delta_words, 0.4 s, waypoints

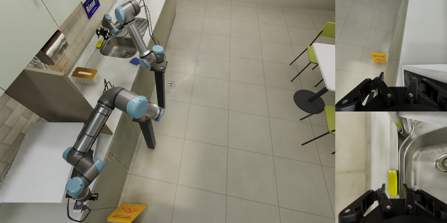R -751 1211 1614, -52 85 10, 83 53 -16, 58. L -479 1110 15, -18 97 -15, -98 -18 2, 71. Camera 1293, 0 87 49, 100 0 0

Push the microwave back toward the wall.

R right 0 tipaway 0 close 1 L left 1 down 7 near 13 tipnear 1 cw 1 tipright 1 close 1
